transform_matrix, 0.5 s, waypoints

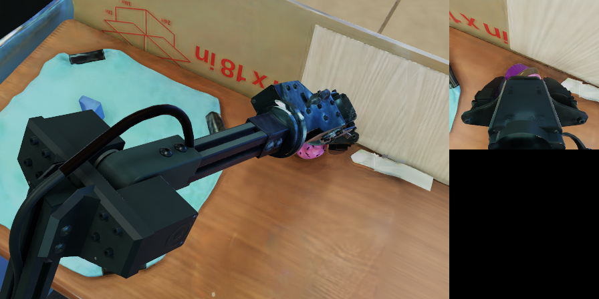R 436 -72 31, 44 18 -88, 40 -91 1, 54. Camera 44 -192 608, 47 29 -83, 52 -85 0
matrix: 0.802 0.404 0.440 0.436 0.362 -0.915 0.180 -0.072 0.475 0.015 -0.880 0.031; gripper: 0.054

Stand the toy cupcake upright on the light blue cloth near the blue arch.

matrix: 0.807 0.399 0.437 0.434 0.356 -0.917 0.180 -0.071 0.472 0.010 -0.882 0.033; gripper: 0.041
